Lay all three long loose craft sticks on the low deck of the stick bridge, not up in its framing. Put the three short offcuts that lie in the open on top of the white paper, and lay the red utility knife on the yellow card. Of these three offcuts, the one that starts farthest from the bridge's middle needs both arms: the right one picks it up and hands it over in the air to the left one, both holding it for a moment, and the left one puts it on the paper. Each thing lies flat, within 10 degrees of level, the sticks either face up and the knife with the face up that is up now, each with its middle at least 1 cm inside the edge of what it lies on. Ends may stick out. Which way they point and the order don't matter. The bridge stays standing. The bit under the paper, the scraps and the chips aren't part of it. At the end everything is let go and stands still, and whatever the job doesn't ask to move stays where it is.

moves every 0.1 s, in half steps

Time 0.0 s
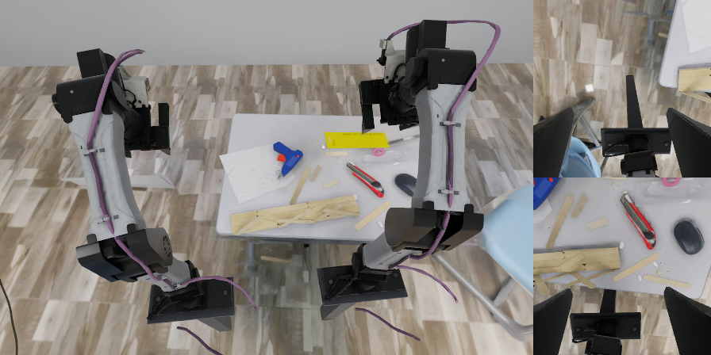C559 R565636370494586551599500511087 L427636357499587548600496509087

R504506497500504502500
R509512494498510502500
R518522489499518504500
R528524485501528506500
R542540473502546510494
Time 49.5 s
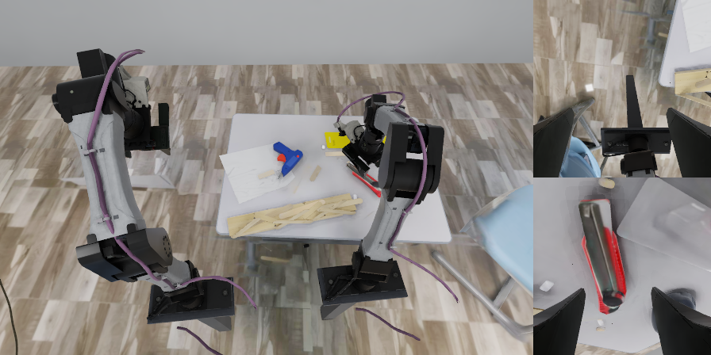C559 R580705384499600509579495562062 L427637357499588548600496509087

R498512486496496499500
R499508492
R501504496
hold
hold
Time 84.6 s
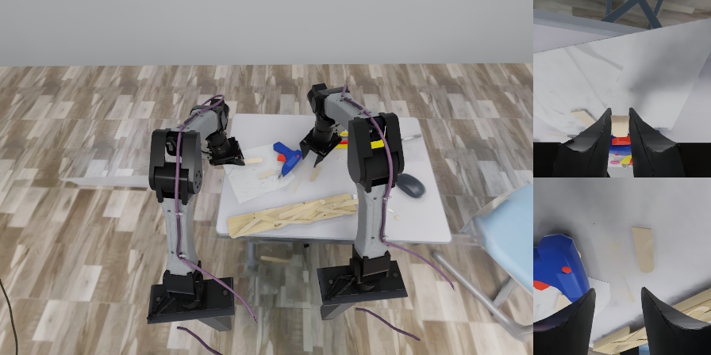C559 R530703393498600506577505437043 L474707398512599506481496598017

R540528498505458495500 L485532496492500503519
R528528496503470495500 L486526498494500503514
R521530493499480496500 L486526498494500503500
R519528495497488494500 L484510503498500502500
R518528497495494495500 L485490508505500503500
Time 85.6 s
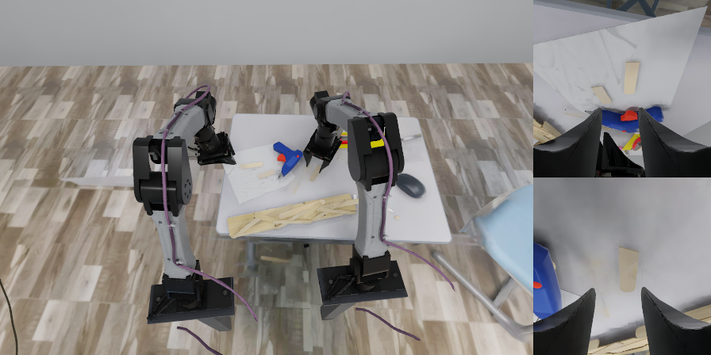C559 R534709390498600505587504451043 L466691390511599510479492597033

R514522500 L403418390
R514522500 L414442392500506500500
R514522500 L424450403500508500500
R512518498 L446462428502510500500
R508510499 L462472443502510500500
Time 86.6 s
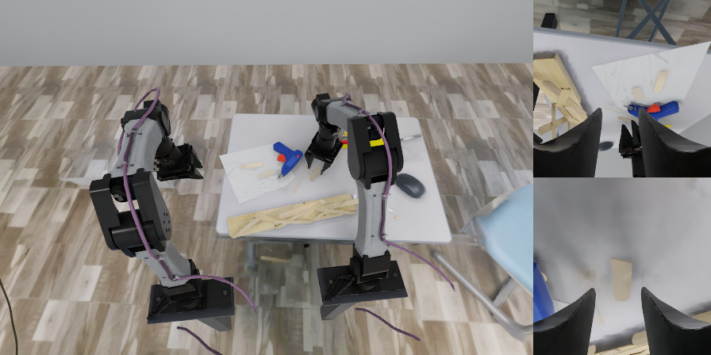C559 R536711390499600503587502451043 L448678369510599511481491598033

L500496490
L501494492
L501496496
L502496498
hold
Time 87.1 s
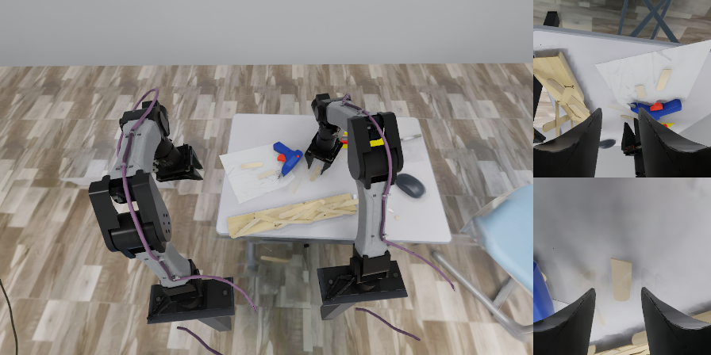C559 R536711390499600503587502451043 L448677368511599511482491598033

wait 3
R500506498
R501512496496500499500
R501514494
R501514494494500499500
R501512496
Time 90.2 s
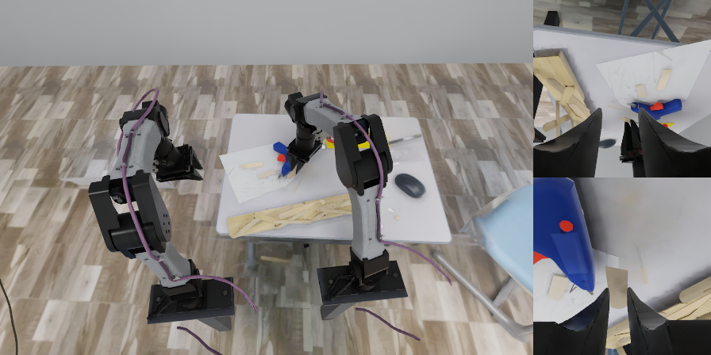C559 R514704384501600501575500434016 L448677368511599511482491598033

R347472478511568506490
R364486484509570509490
R407510491507562507490
R441532497505552505490
R477544494498536500490
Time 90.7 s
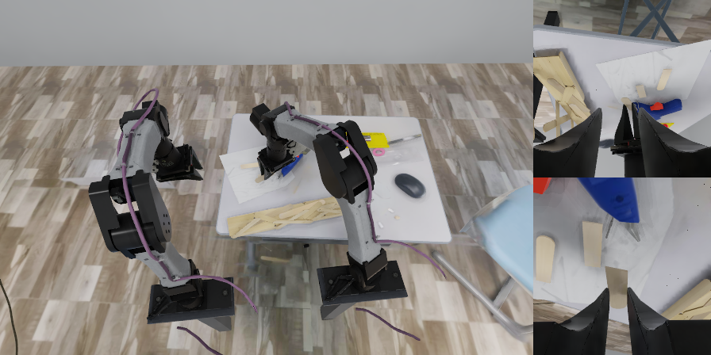C559 R492705381499600505551505414016 L448677368511599511482491598033

R496552486491524495490
R498544488491512493490
R496536490493506495490
R495522493495504497490
R493512495
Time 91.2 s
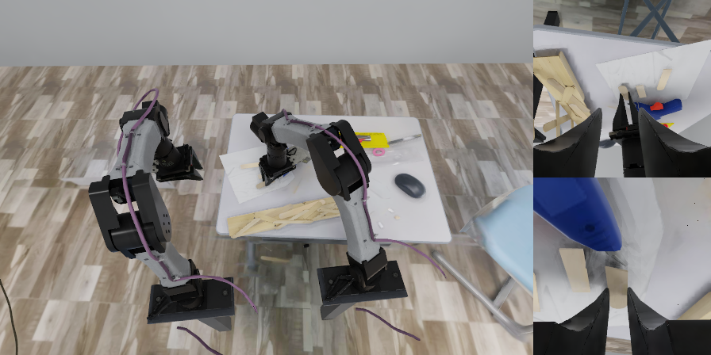C559 R493712380502600500545499411016 L448677368511599511482491598033

R493506495
R493506495
R493506495
R493506495
R493504497
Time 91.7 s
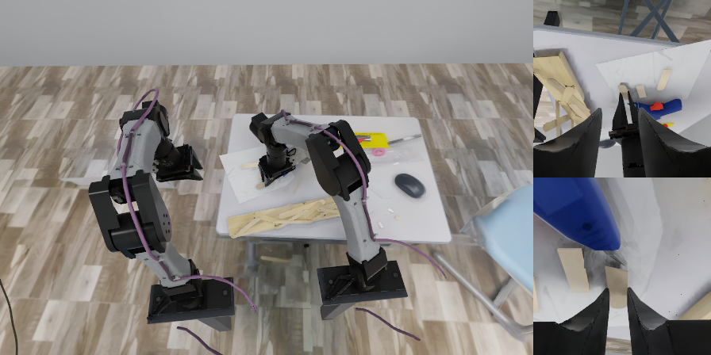C559 R492712379503600500544499410016 L448677368511599511482491598033

R496504499
hold
hold
hold
hold
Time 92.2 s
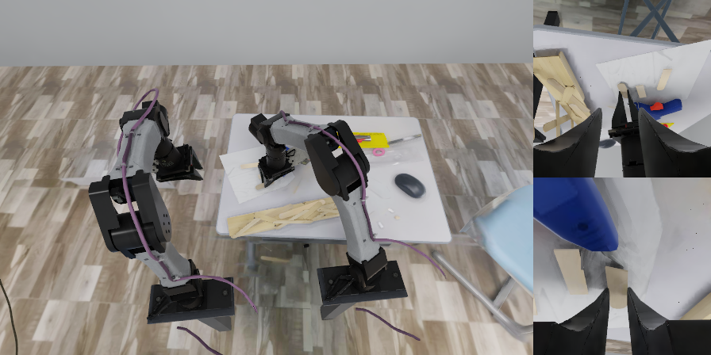C559 R492712379503600500544498410016 L448677368511599511482491598033

R498498500502500500516
R498498500502500500516
R500498502502500500513
hold
hold
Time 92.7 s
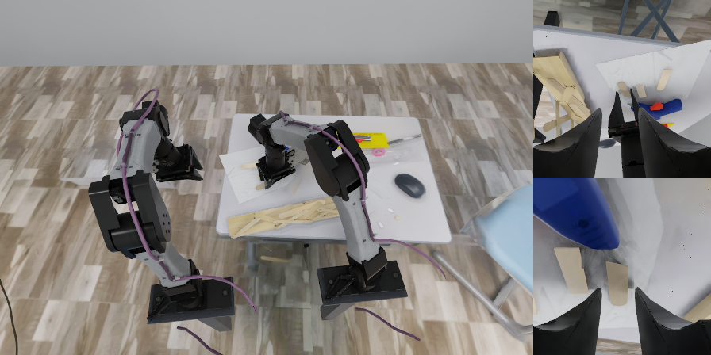C559 R492713379503600500544499410031 L448677368511599511482491598033

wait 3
R498480502505500503500
R497462505507500507500
R500422502514500512500
R504380497521500517500
R511352490523500519500
R518352483523500517500
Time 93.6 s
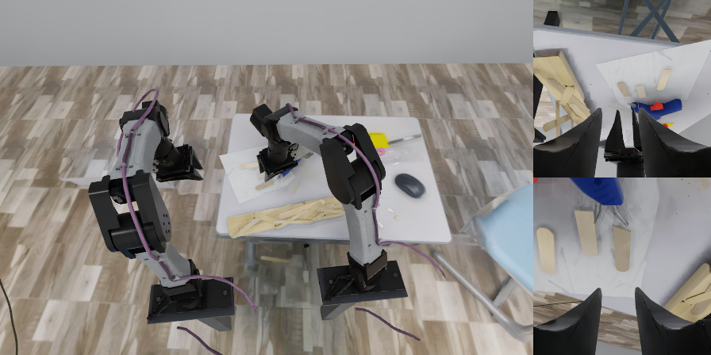C559 R492697379496599510543511411031 L448677368511599511482491598033

R521390476514500512500
R517424479509498507500
R512460484
R511476490
R509482492
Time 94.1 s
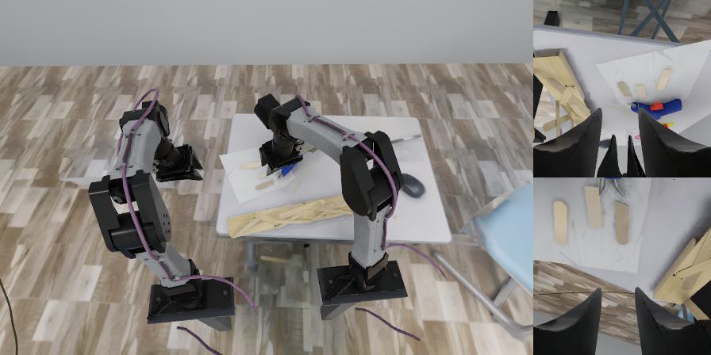C559 R494687377493599515543517411031 L448677368511599511482491598033

R507480493
R507480493
R507480493
R505482495
R504488497
R504498497
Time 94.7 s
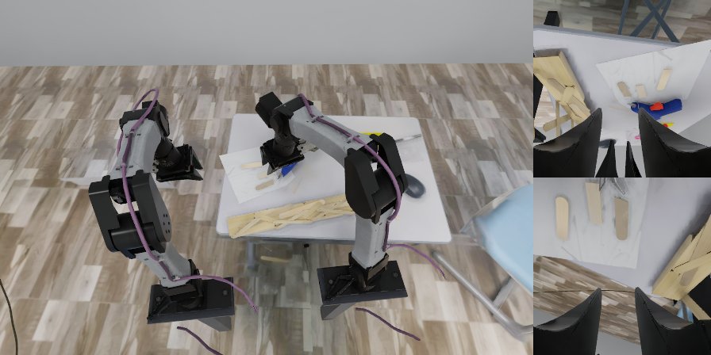C559 R494684376492598516543518412031 L448677368511599511482491598033

hold
hold
hold
hold
hold
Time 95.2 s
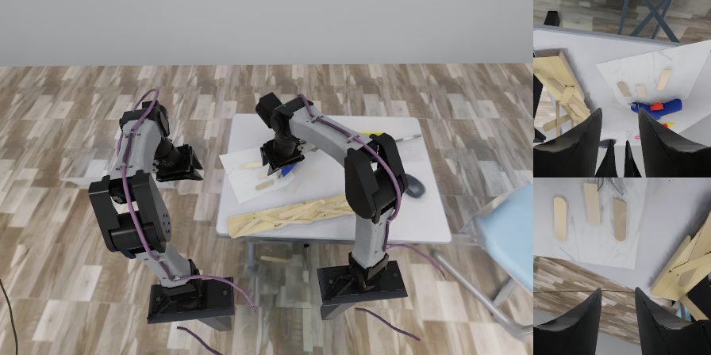C559 R494684375492598516544518412031 L448677368511599511482491598033

hold
hold
hold
hold
hold
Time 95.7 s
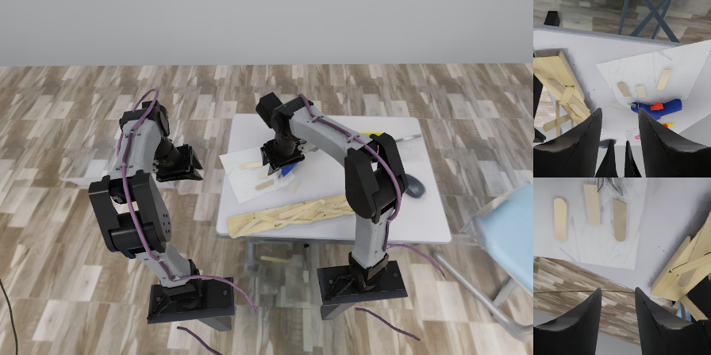C559 R495685376493598516544517412031 L448677368511599511482491598033

hold
hold
hold
hold
hold
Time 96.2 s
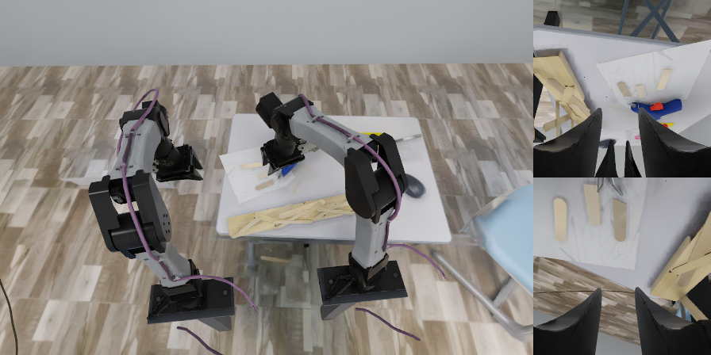C559 R495685376493598516544517412031 L448677368511599511482491598033

done
